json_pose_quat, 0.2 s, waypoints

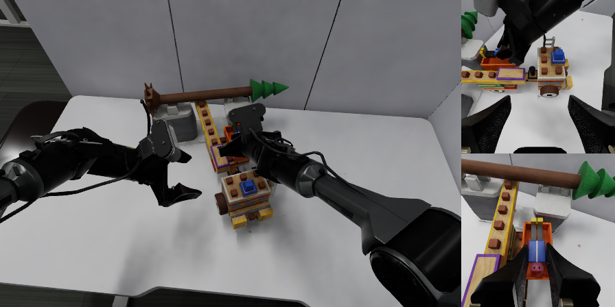R 451 13 143, 71 32 -63, 42 -91 1, 22. L 303 107 190, 30 -66 -69, -91 -41 0, 82. Camera 13 -10 697, 57 6 -82, 11 -99 0
{"right": {"position": [0.451, 0.013, 0.143], "rotation": [0.090, -0.881, -0.197, -0.421], "gripper": 0.022}, "left": {"position": [0.303, 0.107, 0.190], "rotation": [0.213, 0.770, -0.501, 0.332], "gripper": 0.082}}

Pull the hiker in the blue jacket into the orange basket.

{"right": {"position": [0.455, 0.012, 0.138], "rotation": [0.088, -0.885, -0.190, -0.416], "gripper": 0.000}}
